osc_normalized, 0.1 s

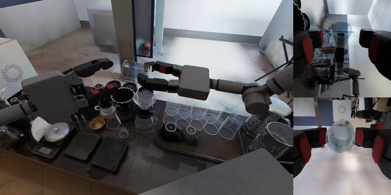R 662 -170 354, 56 83 -1, -83 56 -1, 54. L 670 -28 359, 35 -94 0, -1 0 100, 106. Base. Head -18 42. Camera 133 -18 702, 70 -23 -67, -31 -95 0

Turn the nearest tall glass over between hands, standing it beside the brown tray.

[0.008, 0.023, -0.006, -0.006, -0.003, 0.007, 0.17, 0.008, 0.012, -0.008, 0.005, -0.001, 0.005, -0.99, 0.000, 0.000, 0.000, 0.000, 0.000]
